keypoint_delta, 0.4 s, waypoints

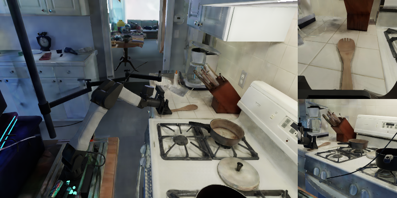R 134 592 899, 93 29 24, 25 -2 -97, 52. Camera 602, 1 49 87, 100 -1 0

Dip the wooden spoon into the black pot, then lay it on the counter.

R484453496497501506500502498
